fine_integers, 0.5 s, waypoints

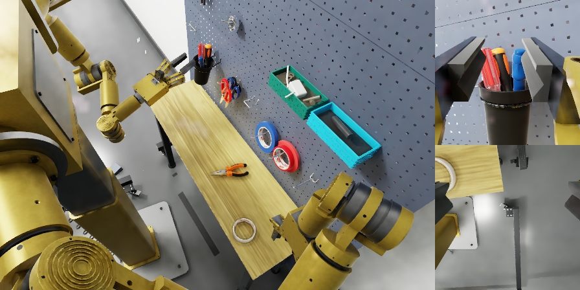R 424 -463 238, -1 -1 -100, 1 -100 1, 91. L 417 272 328, 92 37 16, 39 -90 -17, 32. Camera 198 -560 984, 22 54 -82, 93 -38 0
42415,-46341,23777,31349,94,-108,9094,41681,27230,32785,-17867,-1838,-20384,3238

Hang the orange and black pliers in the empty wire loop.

42585,-45812,23349,31356,102,-113,9094,41120,27188,33165,-17997,-1951,-20386,3285
